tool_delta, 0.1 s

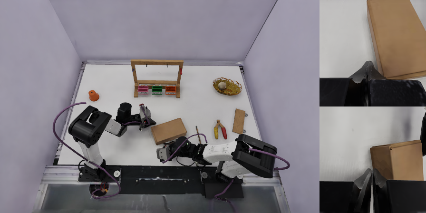R 34 939 296, -77 57 30, -12 -58 81, 0. L -24 923 422, 95 27 15, 16 -2 -99, 0. Camera 974, 1 87 50, 100 -1 0

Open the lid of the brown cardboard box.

R491505512497504500500 L506508507499503502500
